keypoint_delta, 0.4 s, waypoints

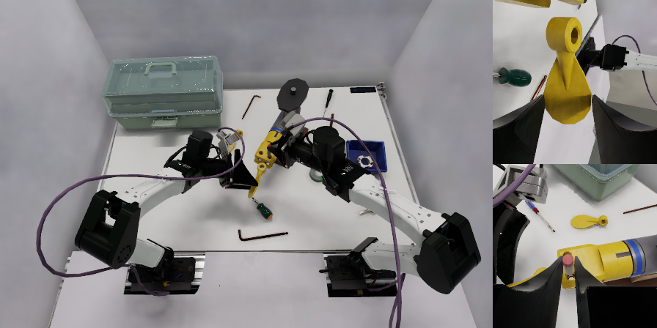R 57 707 468, -77 22 60, 62 0 79, 12. L -5 785 385, 92 39 8, 40 -88 -25, 52. Camera 946, -2 87 50, 100 2 0

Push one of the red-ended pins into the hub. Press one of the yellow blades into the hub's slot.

R499499501509503509494503490 L500503502483539514515466493
